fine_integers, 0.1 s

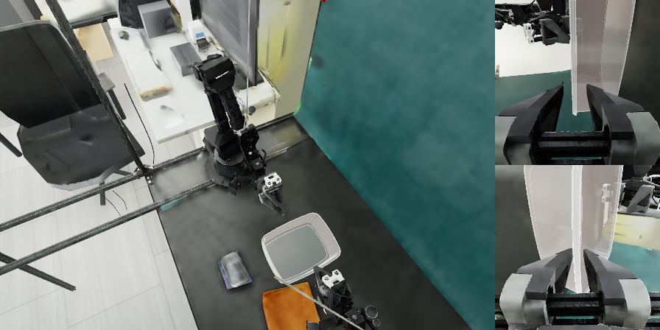R 26 -63 134, 2 92 -38, 0 38 92, 8. L 30 142 155, 0 -99 -17, 0 17 -99, 24. Camera -240 -164 951, 26 52 -82, 89 -45 0
2622,-6299,13447,209,26003,17397,796,3047,14200,15501,-13,-23970,20233,2444

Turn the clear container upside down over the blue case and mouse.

2614,-6312,13431,199,26007,17391,0,2457,12328,15472,91,-23958,20294,2358
